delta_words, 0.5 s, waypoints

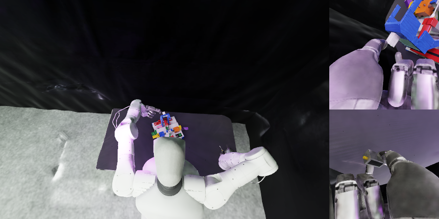R 521 1261 375, -10 97 24, -94 -1 -34, 16, tips -36 -83 196, -34 -105 195, -18 -75 99, 1 -78 91, 19 -87 80. L -10 1142 690, 95 21 -25, -13 95 29, 28, tips -44 77 197, -42 113 197, -17 75 101, 3 76 93, 21 82 84. Camera 1324, 2 85 53, 100 -2 0

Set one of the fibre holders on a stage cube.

R left 140 up 120 away 74 ccw 32 close 5t500500500 L right 0 tipaway 0 open 3t500500500i500500500
